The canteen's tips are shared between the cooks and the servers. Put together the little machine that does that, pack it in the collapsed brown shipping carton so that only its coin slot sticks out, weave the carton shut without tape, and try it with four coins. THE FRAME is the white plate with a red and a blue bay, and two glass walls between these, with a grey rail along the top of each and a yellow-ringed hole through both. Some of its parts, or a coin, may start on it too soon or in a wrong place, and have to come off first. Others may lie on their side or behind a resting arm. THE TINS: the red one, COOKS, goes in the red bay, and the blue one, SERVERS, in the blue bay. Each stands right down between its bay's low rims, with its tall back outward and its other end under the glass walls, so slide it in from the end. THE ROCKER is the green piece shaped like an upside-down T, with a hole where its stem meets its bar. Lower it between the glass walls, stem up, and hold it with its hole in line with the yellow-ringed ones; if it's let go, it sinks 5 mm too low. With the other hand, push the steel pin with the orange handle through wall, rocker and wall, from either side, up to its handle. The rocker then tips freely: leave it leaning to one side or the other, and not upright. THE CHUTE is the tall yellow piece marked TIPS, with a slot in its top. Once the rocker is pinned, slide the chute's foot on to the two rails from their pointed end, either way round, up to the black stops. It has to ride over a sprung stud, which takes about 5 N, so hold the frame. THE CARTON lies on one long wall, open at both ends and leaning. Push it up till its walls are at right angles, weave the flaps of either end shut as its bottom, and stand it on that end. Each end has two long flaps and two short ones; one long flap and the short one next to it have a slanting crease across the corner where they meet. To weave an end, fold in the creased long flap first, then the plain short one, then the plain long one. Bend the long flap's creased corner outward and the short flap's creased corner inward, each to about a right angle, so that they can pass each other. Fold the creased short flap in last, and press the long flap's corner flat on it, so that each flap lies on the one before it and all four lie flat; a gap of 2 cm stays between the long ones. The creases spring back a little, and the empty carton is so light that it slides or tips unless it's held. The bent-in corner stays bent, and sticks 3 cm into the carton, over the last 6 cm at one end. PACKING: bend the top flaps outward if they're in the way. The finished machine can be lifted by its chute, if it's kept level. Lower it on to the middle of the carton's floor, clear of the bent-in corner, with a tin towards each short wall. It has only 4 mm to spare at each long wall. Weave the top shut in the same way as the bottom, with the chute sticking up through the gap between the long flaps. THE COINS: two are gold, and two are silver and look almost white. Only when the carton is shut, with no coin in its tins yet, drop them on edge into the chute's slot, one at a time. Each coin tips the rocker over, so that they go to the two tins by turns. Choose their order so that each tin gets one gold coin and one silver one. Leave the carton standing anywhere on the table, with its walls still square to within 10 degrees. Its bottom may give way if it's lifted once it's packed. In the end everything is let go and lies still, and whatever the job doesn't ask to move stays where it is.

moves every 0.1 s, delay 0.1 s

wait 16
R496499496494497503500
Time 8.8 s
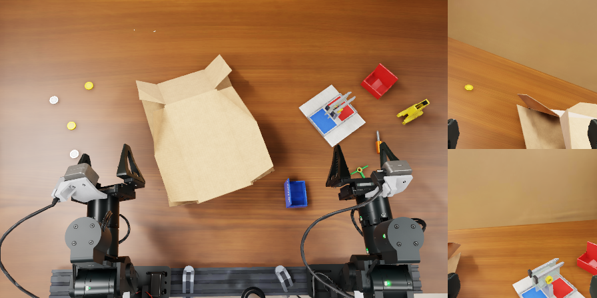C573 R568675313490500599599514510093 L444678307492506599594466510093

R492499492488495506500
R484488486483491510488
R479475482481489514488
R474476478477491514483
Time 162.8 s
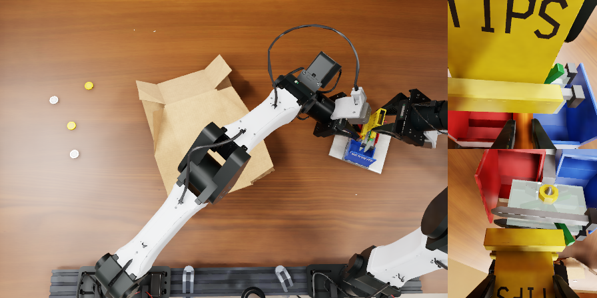C573 R585696332448582522470506405040 L581710331582545465464492407013

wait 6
R500500500
hold
hold
hold
hold
hold
R506494512498503499490
R513488525495505498490
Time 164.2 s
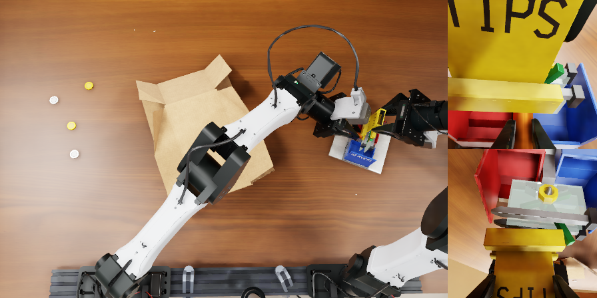C573 R585695332448582521470506405040 L581710330582545465464492407013

R514490528496505497490
R519495540501503496490
R521494546504502497490 L499500497497502500490
R522498553505501498490 L499500496497502500490
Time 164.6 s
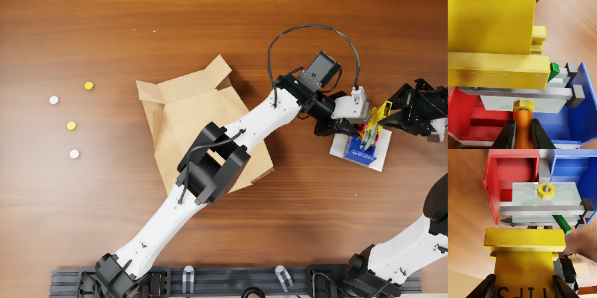C573 R589693336449585514466495406040 L581710332582547467466494406013

R520502552505500499490 L500499497498502499490
R518504551505500500490 L500500497498502498490
R515503548506500499490 L500500496498502498490
R511501539507500499490 L500500496498503498490
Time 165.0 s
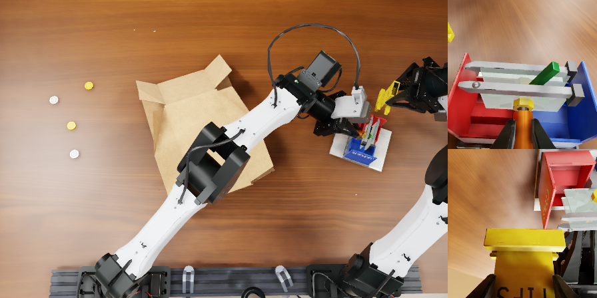C573 R595695348449585513465493407040 L581710332582548468467494406013

R504501521507499499490 L500500496498503498490
R501502509507499499490 L500500495498503498490
R499503503506499499490 L500500496497502498490
R499498504507499499490 L500500495497503498490
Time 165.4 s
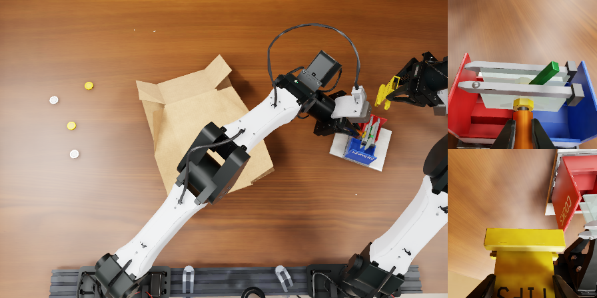C573 R596698351448585511465490407040 L581710332582548468467494406013

R501491506509499498490 L500500495497503499490
R502487507511500497490 L500500496498503498490
R501488506511499497490 L501500496498502498490
R501489505510499497490 L501501496498502498490
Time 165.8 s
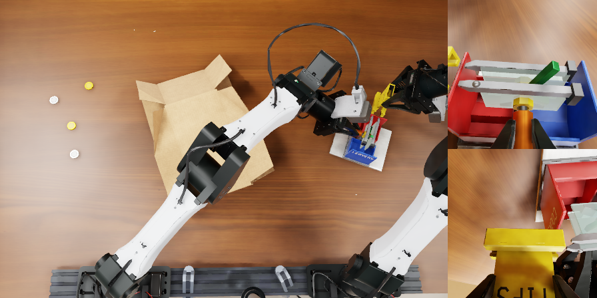C573 R594700348448585509465488407040 L581710332582548468467494406013

R502490505510499498490 L500501496498503498490
R502491506510499498490 L500501494497503498490
R503490509510499498490 L500500494497503498490
R503488512510499497490 L500501494497503498490
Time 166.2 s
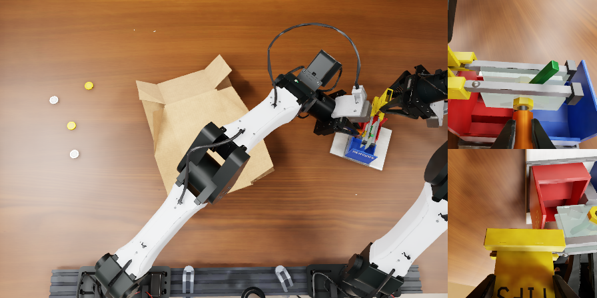C573 R593701346447585509465488407040 L581710332582548469467495406013

R504488513510499497490 L500501494497503498490
R504488513510499497490 L500501494497503498490
R504488513510499498490 L500501494497503498490
R504488513510499498490 L500501494497503498490
R504488513510499497490 L500501494497503498490
R504488513511499497490 L500501494497503498490
R504488513510499497490 L500501494497503498490
R504488513510499498490 L500501494497503498490
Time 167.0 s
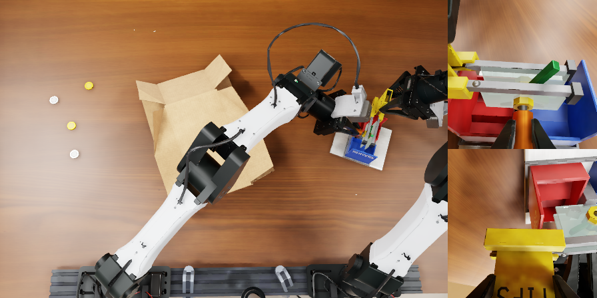C573 R593701345448585509465488407040 L581710333582548469467494406013

R505489513510499498490 L501501494497503499490
R505489514510499497490 L501501494497503499490
R504489514510499498490 L502500494498503498490
R504489513510499498490 L504500494499503497490
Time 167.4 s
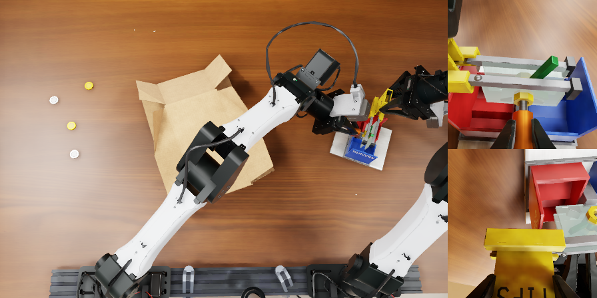C573 R593701345448585509465489407040 L580710333582548468468493406013

R504489514510499498490 L504500493499503498490
R504489514510499498490 L504501493499503498490
R504489513510499498490 L504501493499503498490
R504489514510499498490 L504501493499503498490
R502491508510498498490 L504501493499503498490
R500493504510497497490 L504501493499503498490
R500493504510497498490 L503501494499503498490
R501495503509497498490 L503501494499503498490
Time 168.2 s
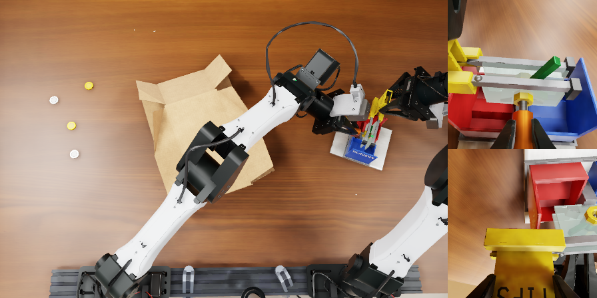C573 R593701345448585510465490407040 L580710333582548468468493406013

R501496503509497498490 L503500496
R500497501508497498490 L503500496
R501498501507497498490 L503500497
R501498503506497499490 L505500499503500500490
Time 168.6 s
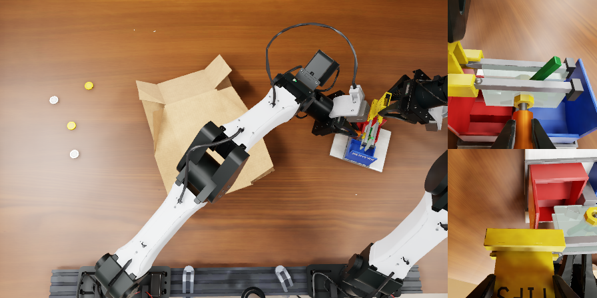C573 R592700343449585512466494406040 L580710332582546466465491407013

R502499504505498499490 L507500501506500500490
R502499504505498499490 L508500502508500500490
R502499504505498499490 L509500505510499499490
R502498504505498499490 L509500505509499500490
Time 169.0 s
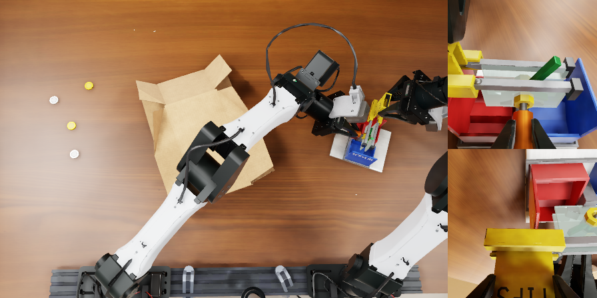C573 R592700343449585513467494406040 L580710331582546465465492407013

R501498504505498499490 L507500505508498500490
R501498505505498500490 L506500505507498500490
R501498505505498500490 L505500505506498501490
R501499504505498500490 L504500505505498501490
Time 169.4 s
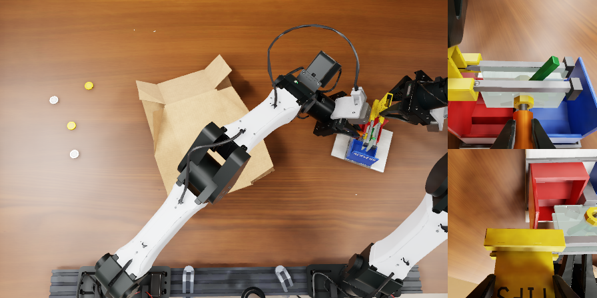C573 R593700343449585513466495406040 L581711331582546466464496407013

R501499504504498499490 L504500505505498501490
R500499504504498499490 L504500505505498501490
R500499504504498499490 L504500505505498501490
R500499505504499500490 L504500505505498501490
R500498505505499500490 L504500505505498501490
R500499505504499500490 L504500505505498501490
R501499504504498499490 L503499504504498501490
R500499504504498499490 L503499504504498501490
R500499505504498500490 L503499504503498501490
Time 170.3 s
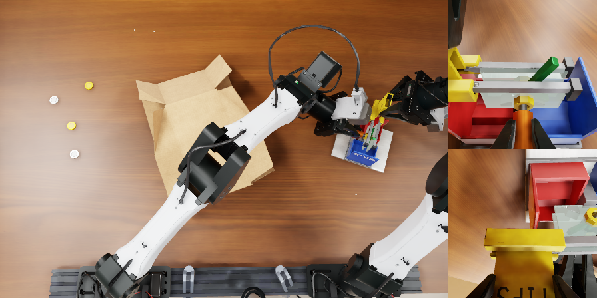C573 R593700343449585514466495406040 L582710331582546467464497407013

R500499504504498500490 L502499504503498501490
R500499505504498500490 L502499504503498501490
R500499505504498500490 L502499504503498501490
R500499505504499500490 L502499504503498501490
R500499505504499499490 L502499504503498501490
R500499504504498500490 L502500504503498501490
R500499504504498500490 L501500504503498501490
R500499504504498500490 L501500504502498501490
R499499505504498500490 L500500504
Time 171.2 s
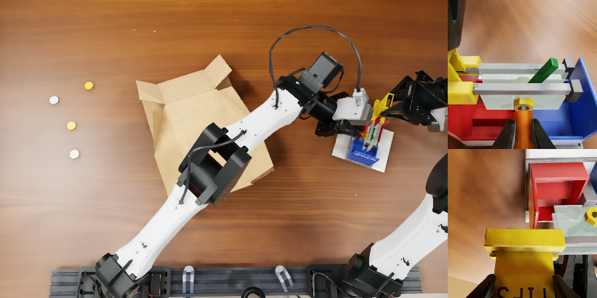C573 R593700343449585514466495406040 L582710331582546467464498407013

R499499505504498500490 L500500504
R499499505504498500490 L500500504
R498499500504498500490 L501500506502497501490
R496499495504498500490 L502499509502495501490
R495499490503498500490 L502500510501493501490
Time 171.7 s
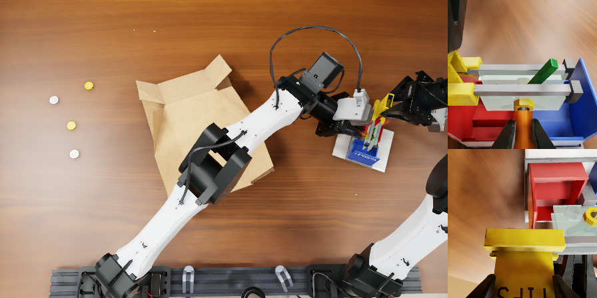C573 R593700342449585514467495406040 L583710332583547469464500407013

R495499491504498500490 L501500509498493502490
R495500490503499500490 L500500507497493502490
R494500489 L500500508497492502490
R494500489 L500501509497491502490
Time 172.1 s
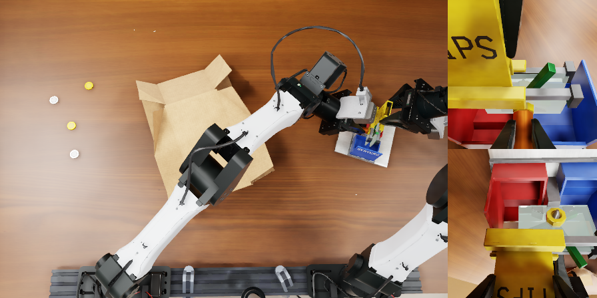C573 R592700338450585514468497405040 L585710334584547473468503405013

R493500488 L498500508496491503490
R492500488 L498500509496490504490
R491500487500501503490 L498500511497489504490
R491501485499501503490 L498501511497490504490
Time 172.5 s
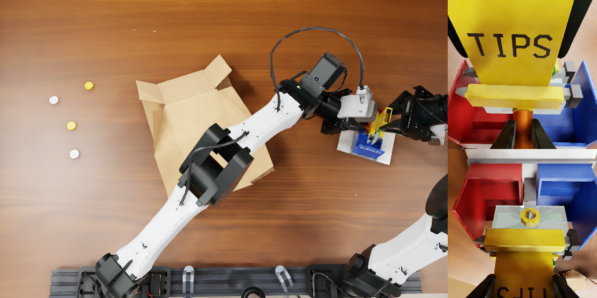C573 R592700334452586516469500405040 L586710335586545475471503404013

R489502483498500504490 L497501512497490505490
R487502485498500504490 L496502512498490505490
R487502487498500504490 L495501509499493505490
R486502485497499505490 L494502508499494505490
